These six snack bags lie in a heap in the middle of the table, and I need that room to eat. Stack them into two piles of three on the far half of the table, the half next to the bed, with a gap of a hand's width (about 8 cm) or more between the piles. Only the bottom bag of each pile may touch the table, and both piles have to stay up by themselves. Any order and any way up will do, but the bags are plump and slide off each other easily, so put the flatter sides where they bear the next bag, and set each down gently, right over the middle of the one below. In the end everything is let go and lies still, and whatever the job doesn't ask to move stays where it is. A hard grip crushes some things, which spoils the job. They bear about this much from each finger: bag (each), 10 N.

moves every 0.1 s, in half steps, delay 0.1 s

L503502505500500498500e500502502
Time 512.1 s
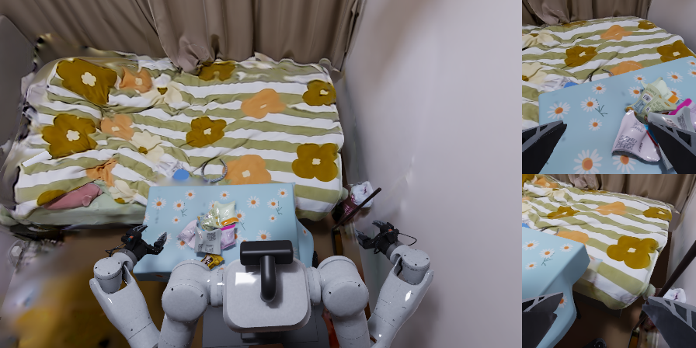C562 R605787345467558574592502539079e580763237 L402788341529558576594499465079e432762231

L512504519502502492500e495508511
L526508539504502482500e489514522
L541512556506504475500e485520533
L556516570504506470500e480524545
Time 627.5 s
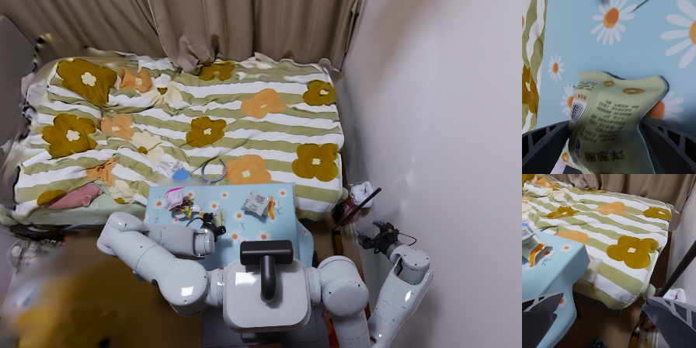C562 R605787345467558574592502539079e580763237 L450838366507579561516560421064e397724317

L498500500500500500493
L500500500500500500493
L500500500500500500495
L500500500500500500507
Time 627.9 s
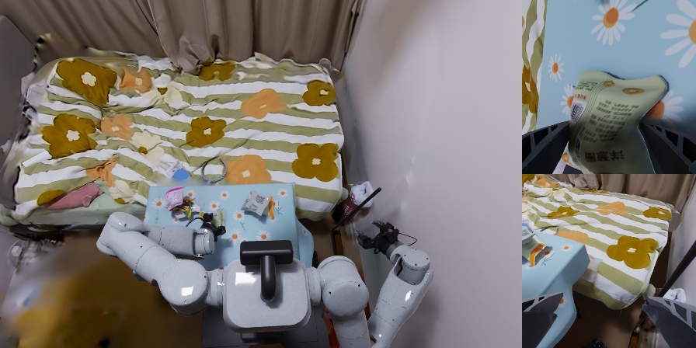C562 R605787345467558574592502539079e580763237 L450838366507579561516560421062e397724317

hold
hold
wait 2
L503490497
L508480492
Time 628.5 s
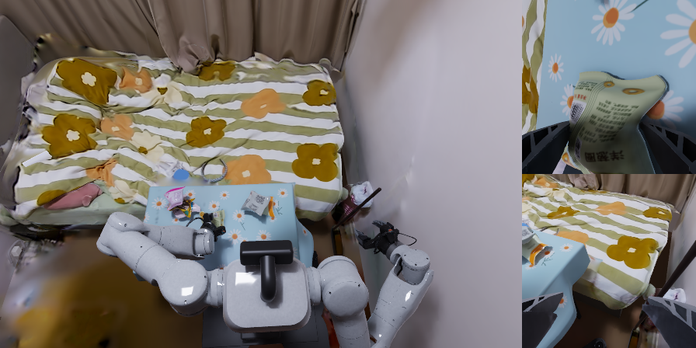C562 R605787345467558574592502539079e580763237 L450837366507579561516560421062e397724317

L513474488
L511482494
L509482496500500500507
L510476492
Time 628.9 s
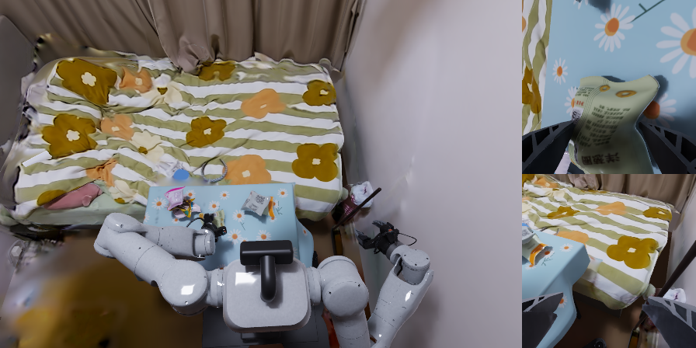C562 R605787345467558574592502539079e580763237 L451833364507579561516559421060e395722315

L514470491
L512476492500500498507
L507488497
L502496498500500500507
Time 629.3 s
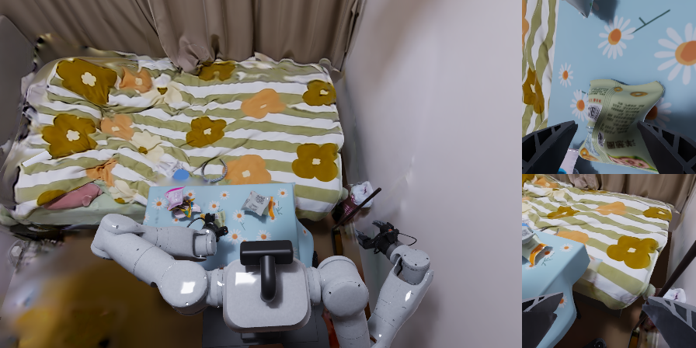C562 R605787345467558574592502539079e580763237 L453829363507579561516559421056e395721314

L500500500500500500507
hold
L500500500500500500507
hold
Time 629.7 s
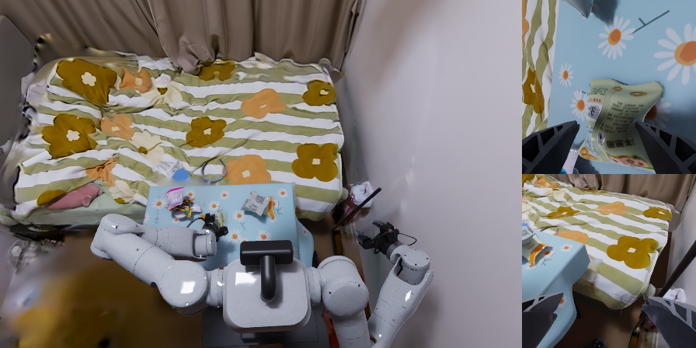C562 R605787345467558574592502539079e580763237 L453829363507579561516559421053e394721314

L500500500500500500507
hold
L500500500500500500507
hold
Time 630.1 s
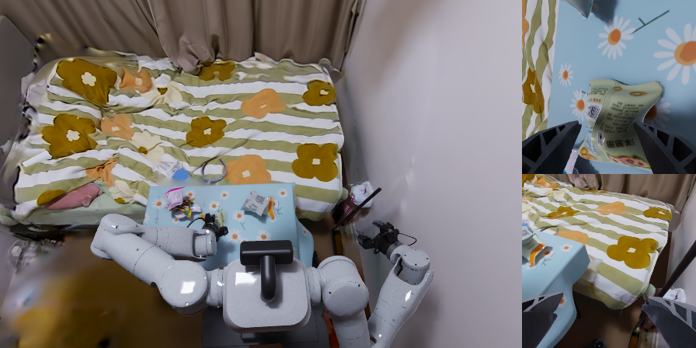C562 R605787345467558574592502539079e580763237 L453829363507579561516559421049e394721314

L500500500500500500507
hold
L500500500500500500507
hold
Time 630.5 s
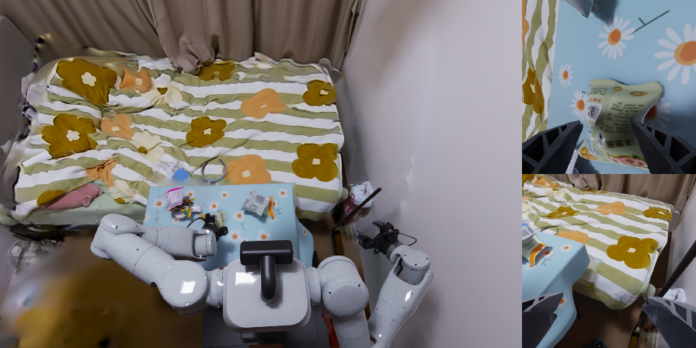C562 R605787345467558574592502539079e580763237 L453829363507579561516559421046e394721314

L500500500500500500507
hold
L500500500500500500507
hold
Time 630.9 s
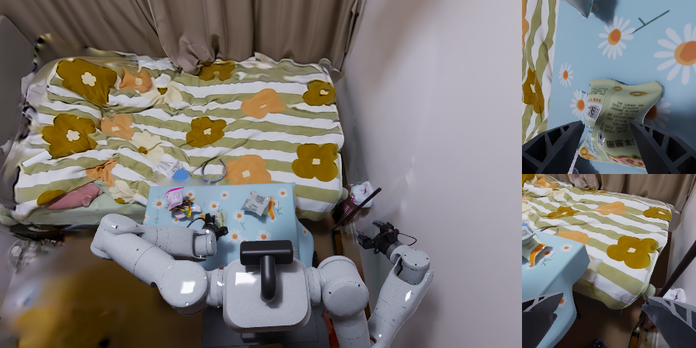C562 R605787345467558574592502539079e580763237 L453829363507579561516559421043e394721314

L500500500500500500507
hold
L500500500500500500507
hold
